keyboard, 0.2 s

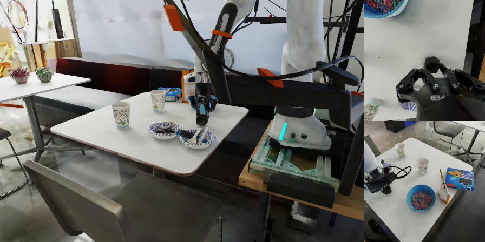R 97 413 1067, 0 100 0, 78 0 -62, 49. Camera 464, 0 38 93, 100 0 0

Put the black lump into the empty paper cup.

> a4 r45 e6 x40
